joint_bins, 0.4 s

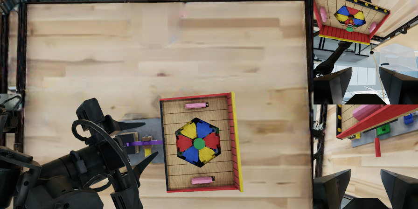R joints 47 126 116 -78 44 -36, -234 -76 181, 45 53 -72, 1 -81 -58, 50. L joints -16 92 102 -52 -31 -27, -33 33 364, 32 -76 -56, 91 41 -4, 50. Camera 3 -4 870, 5 3 -100, 0 -100 -3

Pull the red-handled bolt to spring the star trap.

129 122 124 131 128 128 160 128 128 128 128 128 128 161
